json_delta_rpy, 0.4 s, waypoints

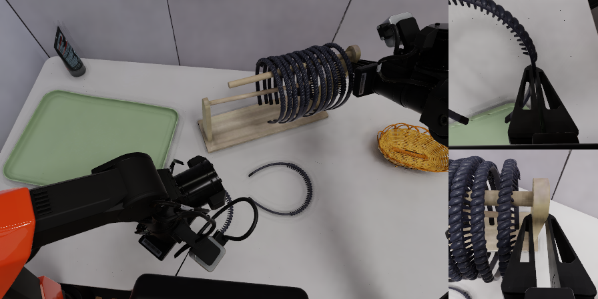R 501 -218 215, 78 36 -51, 42 -91 0, 11. L 160 93 86, -2 -5 -100, -86 50 -1, 2. Camera 67 -3 657, 44 5 -89, 11 -99 0

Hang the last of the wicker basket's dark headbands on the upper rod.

{"right": {"position": {"x": 0.0, "y": 0.0, "z": 0.2}, "grip": 0.00}, "left": {"position": {"x": 44.4, "y": -26.0, "z": 42.3}, "rotation": {"roll": -22.5, "pitch": 0.3, "yaw": 13.6}, "grip": 0.00}}
